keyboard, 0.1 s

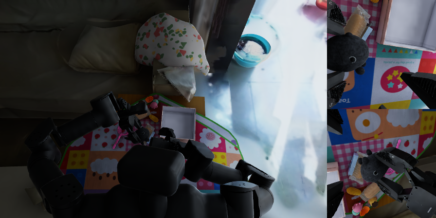R -20 1139 369, -50 79 37, 21 -30 93, 82. L -100 1178 423, 41 88 -23, 3 -26 -96, 63. Camera 1307, 1 90 44, 100 -1 0

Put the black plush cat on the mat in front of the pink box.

R> a10 f3 w6 i1 q2 l1 L> d2 r1 s5 i1 e3 l1 x40
